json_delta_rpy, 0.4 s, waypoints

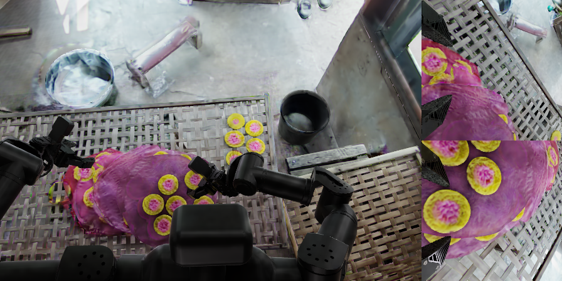R 347 72 25, 27 49 -83, 84 -54 -5, 88. L 410 461 160, 34 -24 -91, -57 -82 0, 87. Camera 31 -18 1283, 36 2 -93, 1 -100 -2

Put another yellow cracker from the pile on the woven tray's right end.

{"right": {"position": {"x": -0.2, "y": 1.2, "z": 0.7}, "rotation": {"roll": -0.4, "pitch": -0.1, "yaw": 0.0}, "grip": 0.72}, "left": {"position": {"x": 0.0, "y": 0.1, "z": 0.1}, "grip": 0.93}}
